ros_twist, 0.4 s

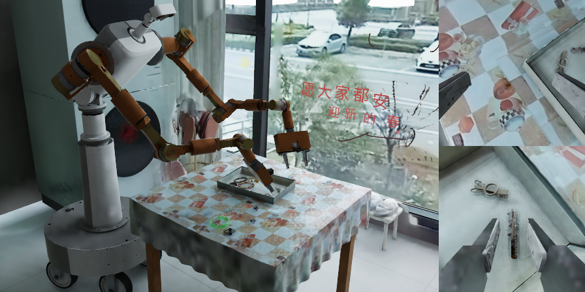R 592 67 38, 42 33 -85, 62 -78 0, 24. L 676 232 95, 33 -41 -85, -78 -63 0, 84. Camera 999 -1677 881, -32 88 -34, 94 34 0

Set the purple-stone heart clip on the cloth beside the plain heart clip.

right_twist: {linear: {x: 0.000, y: 0.000, z: 0.057}, angular: {x: 0.00, y: 0.00, z: 0.00}}
right_gripper: {position: 0.027}
left_twist: {linear: {x: 0.000, y: 0.000, z: 0.000}, angular: {x: 0.00, y: 0.00, z: 0.00}}
left_gripper: {position: 0.084}
